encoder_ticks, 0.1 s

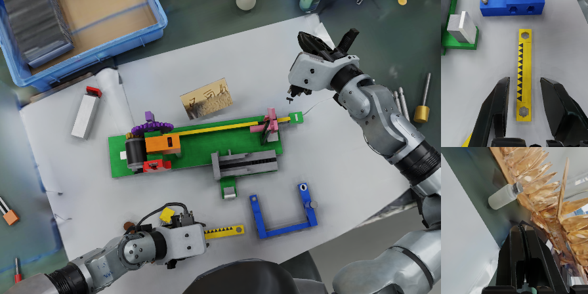R joints -42 -72 28 -5 21 17 12, 407 -225 169, 90 23 -36, 43 -49 76, 0. L joints -86 79 -117 -36 -43 3 -16, 135 47 30, -9 -70 -71, -99 14 0, 30. Camera 155 4 824, 17 -5 -98, -30 -95 0
1570,1223,2362,1993,2281,2245,2185,0,1064,2950,712,1641,1553,2077,1866,30

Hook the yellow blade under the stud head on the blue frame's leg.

1570,1223,2362,1993,2281,2245,2185,0,1071,2933,714,1656,1550,2067,1865,31
